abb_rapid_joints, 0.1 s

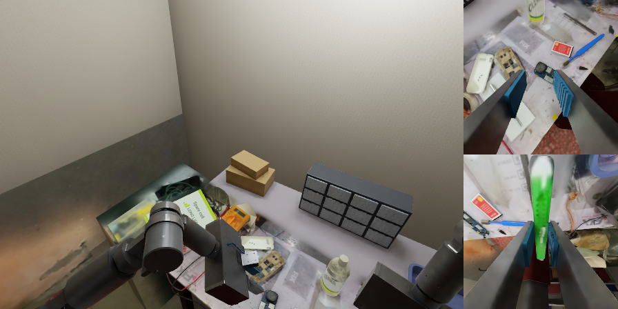R joints 143 -62 49 121 89 -118 -53, 187 -273 98, -20 23 -95, -71 -71 -3, 16. L joints -121 -105 151 -98 -30 89 10, 326 -58 102, 6 -57 -82, -100 -9 -1, 35. Torso joints 83. Base. Camera 55 1 643, 83 0 -56, 0 -100 0
T_ROB_R: MoveAbsJ [142.9,-62.3,48.7,121.0,88.8,-118.2,-53.2], vmax, fine, tool0;
T_ROB_R: g_MoveTo 16.1;
T_ROB_L: MoveAbsJ [-120.7,-104.9,150.7,-97.8,-30.0,88.9,10.0], vmax, fine, tool0;
T_ROB_L: g_MoveTo 35.2;
Set_torso [83.0];
Set_base [0.0,0.0,0.0];

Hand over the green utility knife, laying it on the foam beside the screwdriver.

T_ROB_R: MoveAbsJ [142.8,-62.3,48.8,121.0,88.8,-118.3,-53.2], vmax, fine, tool0;
T_ROB_R: g_MoveTo 0.0;
T_ROB_L: g_MoveTo 35.4;
Set_base [0.0,0.1,0.0];
